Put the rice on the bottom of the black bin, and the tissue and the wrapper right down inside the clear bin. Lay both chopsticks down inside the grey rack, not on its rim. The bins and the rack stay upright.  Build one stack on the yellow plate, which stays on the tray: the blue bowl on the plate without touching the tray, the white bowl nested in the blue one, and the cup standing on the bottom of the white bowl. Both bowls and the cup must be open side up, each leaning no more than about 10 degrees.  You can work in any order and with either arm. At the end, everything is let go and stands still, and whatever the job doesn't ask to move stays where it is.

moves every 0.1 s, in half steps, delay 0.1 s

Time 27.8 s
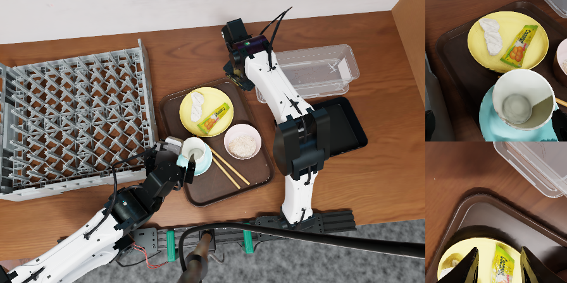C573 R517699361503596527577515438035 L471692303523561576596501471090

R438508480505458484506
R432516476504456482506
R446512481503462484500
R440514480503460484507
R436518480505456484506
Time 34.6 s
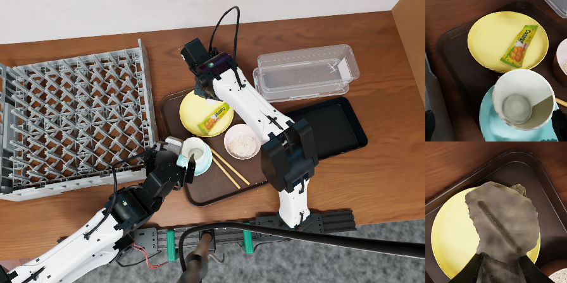C573 R501694352504595532596505474022 L471692303523561576596501471090

R559462536502544520500
R547466533502536518500
R555472535502540518500
R559474536502544518500
R545480530502536516500
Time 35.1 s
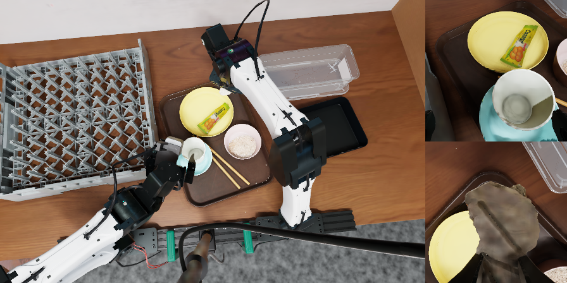C573 R512691357506595530588509453022 L471692303523561576596501471090

R555480533502540518500
R561476534502542518500
R547476531502536516500
R555476533502538516500
R561478534502542518500
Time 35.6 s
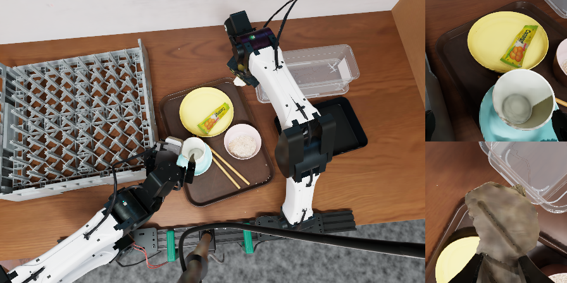C573 R524689361508596528574513434022 L471692303523561576596501471090

R547482531504536516500
R557482531504540516500
R563482534504544518500
R548484529504534516500
R559486532504540516500
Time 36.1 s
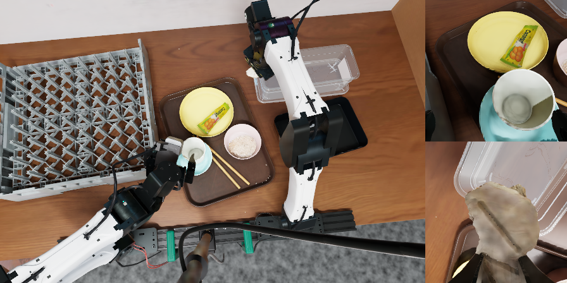C573 R536688366509596526555516418022 L471692303523561576596501471090

R563486532502542518500
R548486529504536516500
R559492530504540516500
R563496530502544516500
R548494529505534514500
